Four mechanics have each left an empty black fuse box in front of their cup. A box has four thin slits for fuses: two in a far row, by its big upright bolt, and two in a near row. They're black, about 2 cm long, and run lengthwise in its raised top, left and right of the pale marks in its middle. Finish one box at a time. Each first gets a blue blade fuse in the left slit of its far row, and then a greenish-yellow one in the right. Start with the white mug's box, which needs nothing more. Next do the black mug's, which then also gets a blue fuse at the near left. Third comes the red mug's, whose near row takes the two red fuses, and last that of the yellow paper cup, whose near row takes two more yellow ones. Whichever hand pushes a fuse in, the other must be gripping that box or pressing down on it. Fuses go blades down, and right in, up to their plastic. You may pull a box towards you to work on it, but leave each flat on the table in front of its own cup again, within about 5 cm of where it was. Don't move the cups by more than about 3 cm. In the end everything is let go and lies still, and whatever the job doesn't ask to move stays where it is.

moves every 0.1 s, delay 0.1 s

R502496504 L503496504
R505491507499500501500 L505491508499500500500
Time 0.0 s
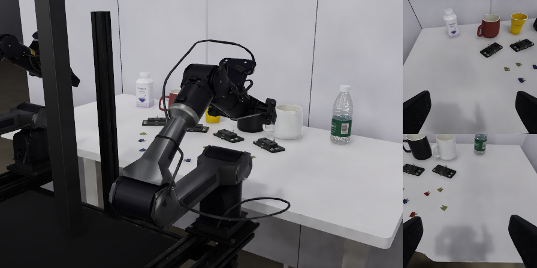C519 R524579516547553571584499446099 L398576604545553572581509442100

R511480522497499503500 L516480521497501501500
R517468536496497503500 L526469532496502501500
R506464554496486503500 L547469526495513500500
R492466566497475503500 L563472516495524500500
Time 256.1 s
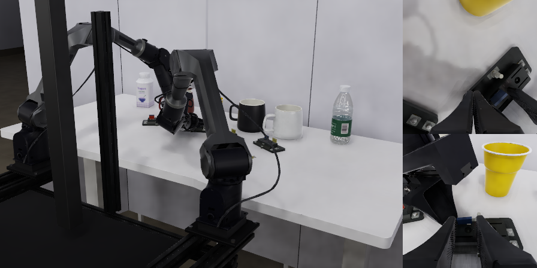C519 R486619638520532593598500479023 L481623644533594488557470423000

R495477481 L492517496498501505500
R496471482 L493514497498501504500
R502466485502499500500 L492516496498501504500
R508456490505497499500 L491519495497501505500
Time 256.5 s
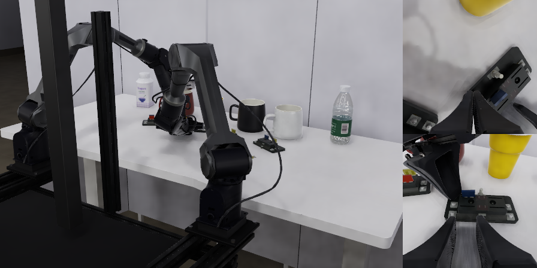C519 R483623628517543589599496483023 L481623644533594488557470423000

R513450488501484491500 L496508498499501503500
R516451484495470483500 L501497500501500500500
R518457483492463473500
R516462485491461467500
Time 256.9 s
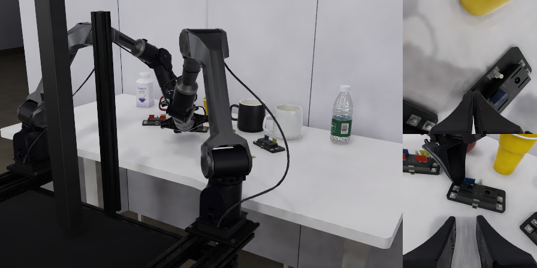C519 R487618619498556583597482514023 L481623644533594488557470423000

R514466488493461463500
R513468490494461461500
R513468493496460462500
R513467497497458464500
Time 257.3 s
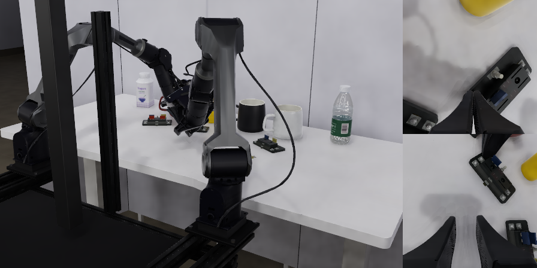C519 R490618608488576564564457563023 L481623644533594488557470424000

R512467499497457466500
R513469499496457467500
R514471499495461465500
R516473500495462462500
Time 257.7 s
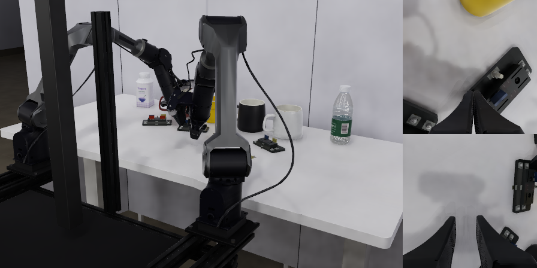C519 R493617601489590541506459591023 L481623644533594488557470424000

R516476500494465460505
R514480499493466458505
R512485500494471463500
R510486501496477469500
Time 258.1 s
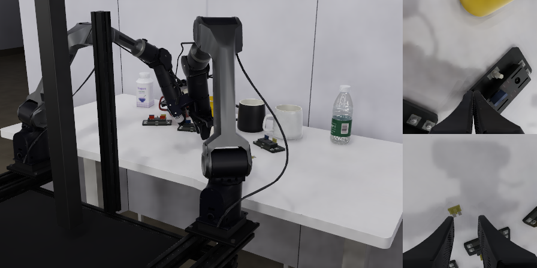C519 R498617594519595524454487588027 L481623644533594488557470424000

R506487505500485481500
R503487508503491490500
R499491512506496496500
R496496514508498498500
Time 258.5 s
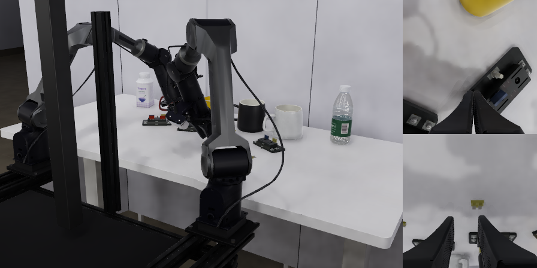C519 R501617590534592520442504581027 L481623644533594488557470424000

R494498516509499500500
R493498518510499501500
R492494519510499503500
R491491520511499504500
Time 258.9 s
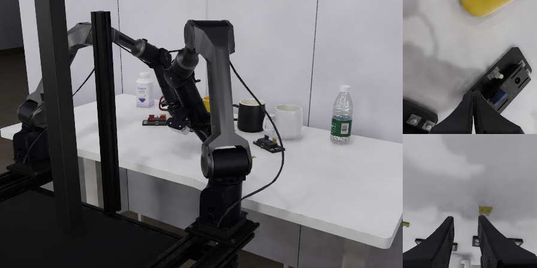C519 R502620589539590519442508581027 L481623644533594488557470424000

R490488520510499505500
R490488520510499505500
R490488520510499505500
R490488520510499505500
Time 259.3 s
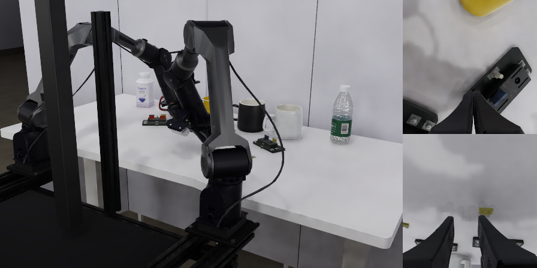C519 R502621589539590519442508581027 L481623644533594488557470424000

R490488520510499505500
R490488520510499505500
R490488520510499505500
R490488520510498505500
R490488520510498505500
R492488518509499504500
R493488516508499504500
R493488515508499504500
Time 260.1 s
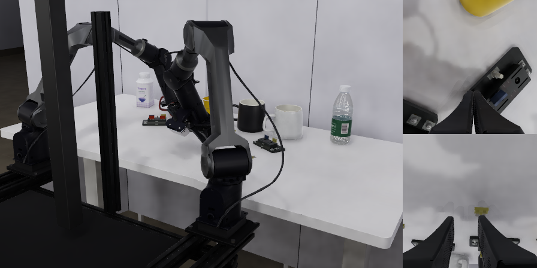C519 R501621590538590521441506581027 L481623644533594488557470424000

R493489515507499504500
R493488515507499504500
R493488515507499504500
R493488515508500504500
R493488515508499504500
R493489515507499504500
R493489515507499504500
R493488515508499504500
R493488515508500504500
R491496520509499505500
R489504525511498506500
R489506524510498505500
R491505520508499504500
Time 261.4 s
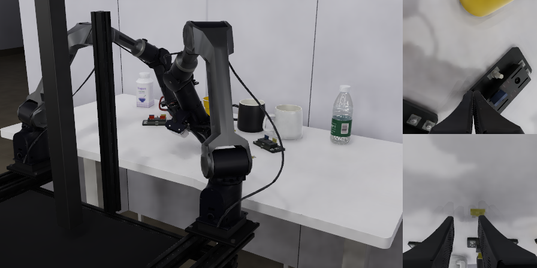C519 R500623593537590525440502580027 L481623644533594488557470424000

R493502514506500504500
R495501510504500503500
R494498511505500504500
R494496512505500504500
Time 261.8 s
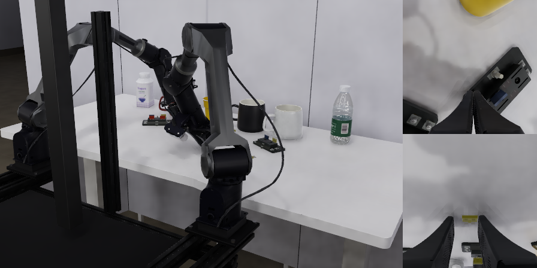C519 R500624594537589525441502580027 L481623644533594488557470424000

R494496512505499504500
R495496512505499503500
R495497511505500503500
R495496511505500504500
R494496511505500504500
R494497512505499504500
R494496511505500504500
R494496511505500504500
R495496511505500503500
R494496511505500504500
R494496511505500504500
R494496511505499504500
R494497511505499504500
R494498512505500503500
R495499512505500503500
R495499511505500503500
R494499511505500504500
R494499511505500504500
R494499510505500504500
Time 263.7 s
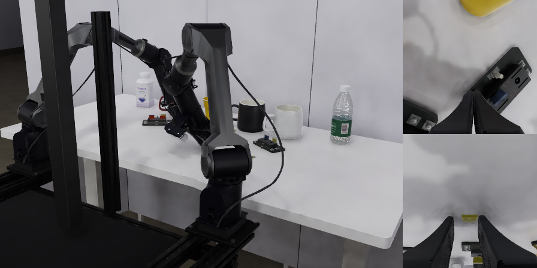C519 R500624594537589526441502581027 L481623644533594488557470424000

R494499510504500504500
R494499510504499503500
R494499510504499503500
R494499510504500504500
R494499510504499504500
R494499510504499504500
R494499510505500504500
R494499510504500504500
R494499510504500504500
R494499510504499503500
R494499510504500504500
R497501504501500502492 L500493500
R500504497499500500492 L500487500
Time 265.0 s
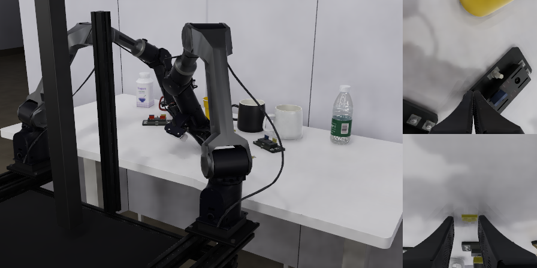C519 R500624594538589525441502581024 L481623644533594488557470424000

R499503499499500500475 L500477500
R497503502501500501479 L501468501
R496502504502499502484 L502467503501495497500
R496502504502500502484 L504468505502490494500
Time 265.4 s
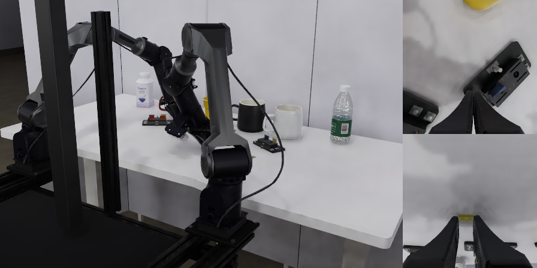C519 R501624593539589524441504581016 L479620643529595486558471424000

R496492504502500503484 L505472505501477492500
R496482504502500503490 L505475506500466490500
R495476509504501506490 L506478506498458487500
R493471517508503509490 L507478507498455485500
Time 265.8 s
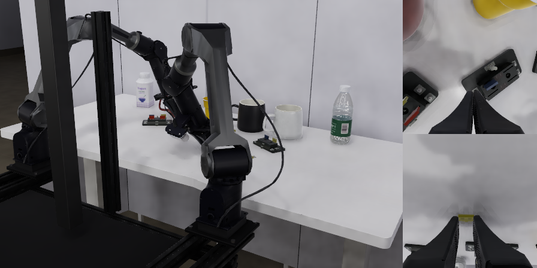C519 R501624591540589521441507580016 L478616643536593496577468444000

R490465530515511523490 L507481507497460485500
R489461536519519536490 L507483508497466486500
R489463539521525545490 L507486507498476489500
R487464541522527548490 L507489507499484492500
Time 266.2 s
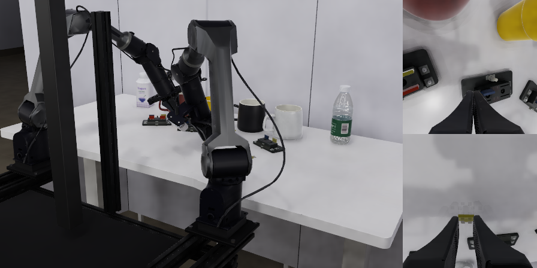C519 R500618595518596523458487590016 L478615643543590508589459479000

R487466541523528547490 L507492506500492493500
R489466541524530545490 L507495506500496493500
R492467539524533540490 L507496505500498493500
R496468538522536537490 L506497507500499494500
